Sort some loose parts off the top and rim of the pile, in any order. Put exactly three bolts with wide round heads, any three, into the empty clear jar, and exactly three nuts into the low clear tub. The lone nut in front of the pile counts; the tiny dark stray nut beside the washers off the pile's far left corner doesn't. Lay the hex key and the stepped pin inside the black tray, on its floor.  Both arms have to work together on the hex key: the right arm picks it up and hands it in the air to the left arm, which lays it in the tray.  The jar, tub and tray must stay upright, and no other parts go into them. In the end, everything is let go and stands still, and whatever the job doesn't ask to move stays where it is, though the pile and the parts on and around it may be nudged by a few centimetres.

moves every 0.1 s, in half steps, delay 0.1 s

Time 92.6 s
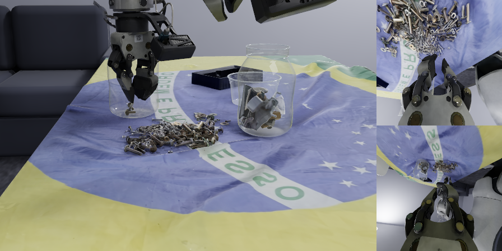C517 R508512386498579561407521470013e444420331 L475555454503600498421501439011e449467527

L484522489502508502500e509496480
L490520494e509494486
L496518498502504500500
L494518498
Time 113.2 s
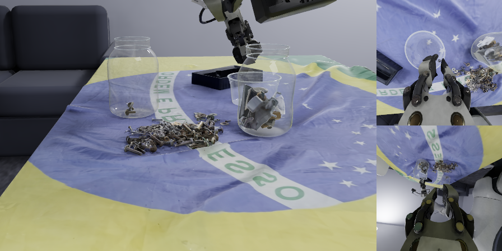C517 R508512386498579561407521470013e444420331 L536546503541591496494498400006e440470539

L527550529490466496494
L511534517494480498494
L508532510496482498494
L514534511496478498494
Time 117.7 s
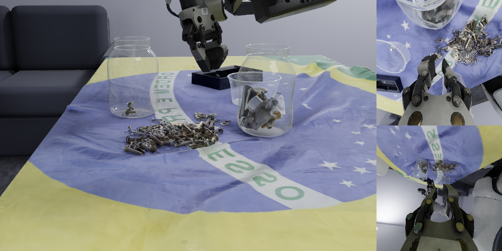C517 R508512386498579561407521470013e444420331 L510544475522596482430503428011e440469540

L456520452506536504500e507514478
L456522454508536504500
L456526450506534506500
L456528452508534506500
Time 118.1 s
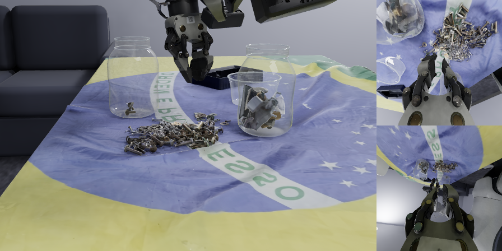C517 R508512386498579561407521470013e444420331 L501548465515597481414503449011e442471535

L458530458508534504500
L460532458506536504500
L477522477504520504500
L483522483504516502500
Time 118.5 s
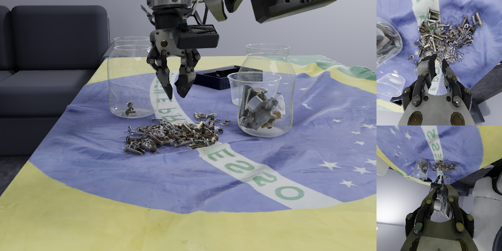C517 R508512386498579561407521470013e444420331 L493554456507598482404501471011e445473529

L481526483506520502500
L477526479506520504500
L485518485504514502500
L490518494502508500500
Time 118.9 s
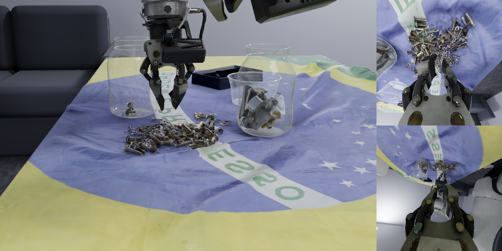C517 R508512386498579561407521470013e444420331 L490558452503599484401500484011e446474525

L492520496
L490522498502504502500
L490518498
L492516498
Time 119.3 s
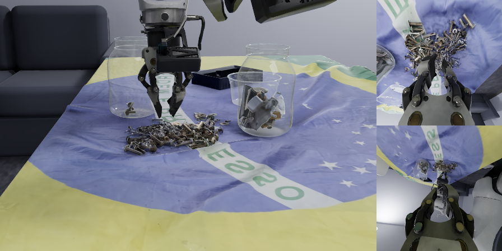C517 R508512386498579561407521470013e444420331 L489561450502599484401500487011e447475523

L492516498502504500500
L492516498
L494514498
L494508500
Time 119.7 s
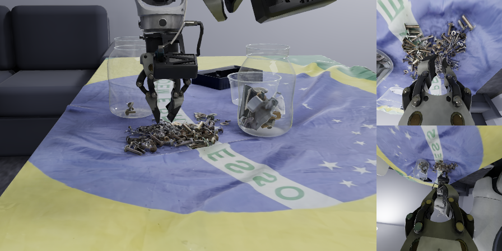C517 R508512386498579561407521470013e444420331 L488563449502599485401500489011e447476521

L496506502
L496504502
L496504502
L496504502
L496504502
L496502502
hold
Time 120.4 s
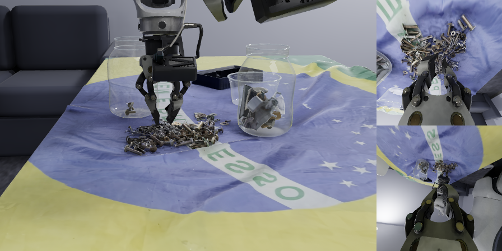C517 R508512386498579561407521470013e444420331 L488564449502599485401500489011e447476521

hold
hold
hold
L498512498496500500489
L496524492492502500489
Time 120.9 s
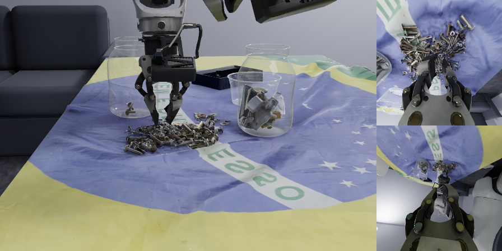C517 R508512386498579561407521470013e444420331 L487564449502599485401500489007e446476521

L496524498
L498516502
L500510500
L500508498
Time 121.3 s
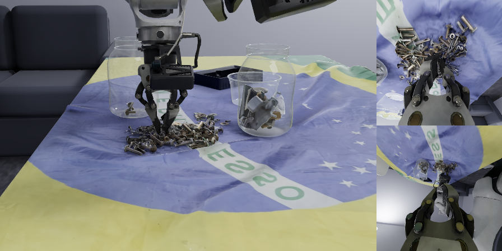C517 R508512386498579561407521470013e444420331 L487568449502598482401500490000e445478521

L500506498
L500504498
L494504502
L488504505
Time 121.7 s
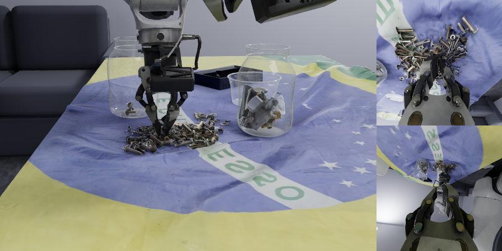C517 R508512386498579561407521470013e444420331 L487568448502598482401500490000e445478521

L484504509
L483504511
L483504511
L481504511
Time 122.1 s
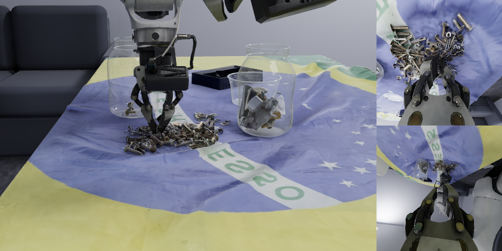C517 R508512386498579561407521470013e444420331 L485568449502598481401500490000e444478523

L481504511
L483504511
L490498508
L494490504
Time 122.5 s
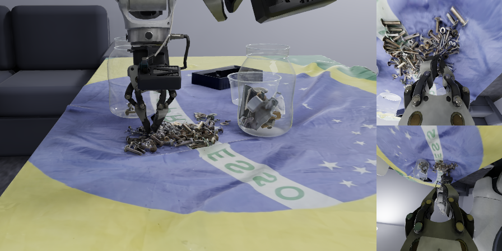C517 R508512386498579561407521470013e444420331 L482568451502598482400500490000e443478525

L498478504504498502514
L504468504508498500513
L508476498504500498509
L506488492
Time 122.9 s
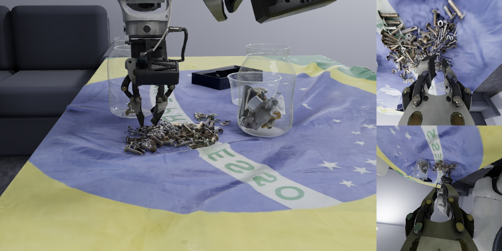C517 R508512386498579561407521470013e444420331 L481565453501599486401500489012e444477526

L502496496
L502496496
L502496496
L504496496
L502496496
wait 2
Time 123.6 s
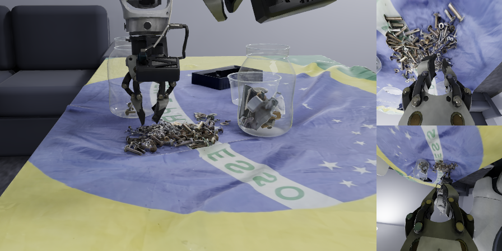C517 R508512386498579561407521470013e444420331 L481564452501599486401500490012e444476526

hold
L504510494
L506520490
L502522494
L498520502
L498516504
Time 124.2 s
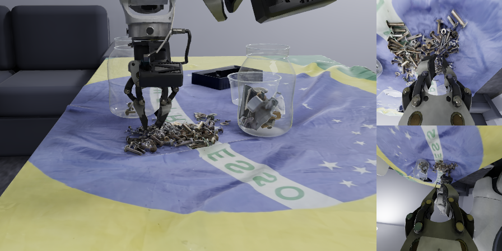C517 R508512386498579561407521470013e444420331 L483566450502599485401500489012e445477523

L496514504
L496512504
L496512504
L498510504
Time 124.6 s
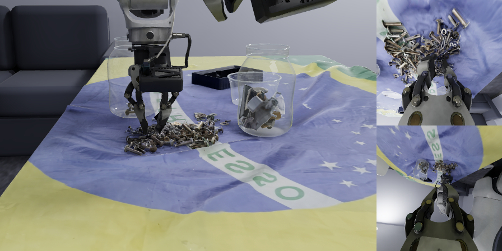C517 R508512386498579561407521470013e444420331 L483568450502599485401500489012e444478523

L496510504
L496508502
L496506502
L498504504500500502487
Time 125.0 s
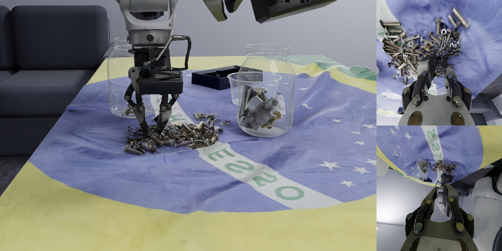C517 R508512386498579561407521470013e444420331 L483569450502599485401500489012e444478523

L498504504500500502487
L498504504500500500493
L498504504500500500493
L498504504502500500493
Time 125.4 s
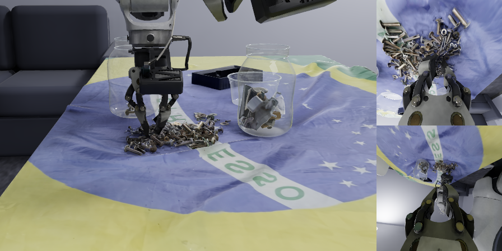C517 R508512386498579561407521470013e444420331 L483569450501599485401500490008e444478523

L498492502
L498480502
L502458500
L506442498
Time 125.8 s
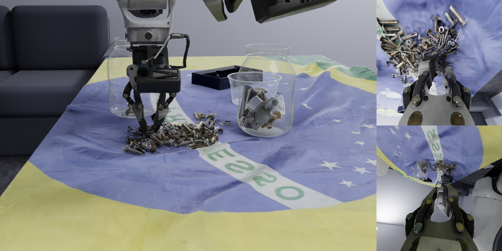C517 R508512386498579561407521470013e444420331 L481567451501599486401499490008e444478523

L508458494
L508484494
L504496498
L504496498
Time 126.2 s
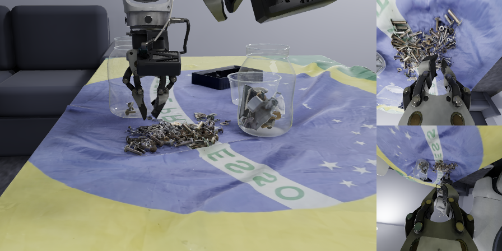C517 R508512386498579561407521470013e444420331 L482561451501599486401500490008e445476525

L504494498
L504494498
L504496498
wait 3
L510486510498496500493
L519472523498494500493
L532468538496480498493
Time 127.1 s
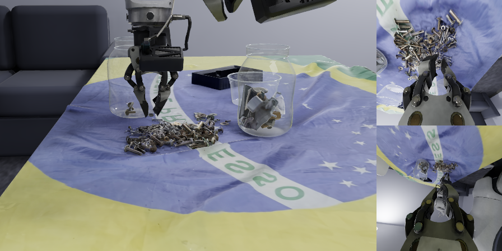C517 R508512386498579561407521470013e444420331 L483559452501599485401499488008e445475527

L538468542494468496493
L540472548494464496493
L538476546494466496493
L538478546494466496493
